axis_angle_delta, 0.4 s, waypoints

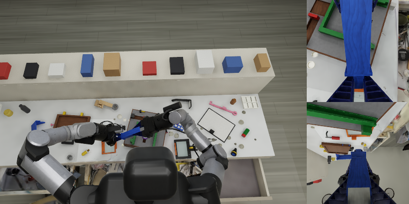R 353 62 178, -10 82 -57, -99 -11 1, 30. L 343 143 117, 7 -58 -81, -99 -12 0, 16. Camera -1 -26 1341, 42 -2 -91, -4 -100 1

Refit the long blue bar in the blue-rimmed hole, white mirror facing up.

right position: 0.0 0.0 -0.1; rotation: 0.76 -0.47 0.45 0.1; gripper: 0.0
left position: 0.0 0.0 0.0; rotation: 0.09 0.93 0.35 0.1; gripper: 3.1
